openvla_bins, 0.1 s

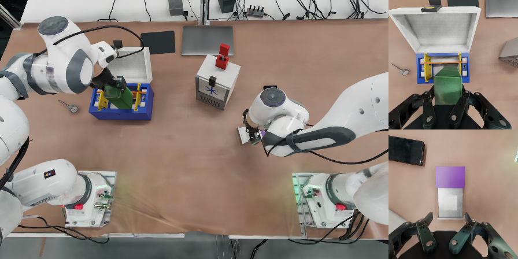R 250 12 908, 3 32 95, 20 93 -31, 85. L -328 -159 792, 1 24 97, 100 1 -1, 65. Camera 933, -2 -31 -95

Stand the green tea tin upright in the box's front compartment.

128 128 128 128 128 128 254 128 128 130 128 129 127 76
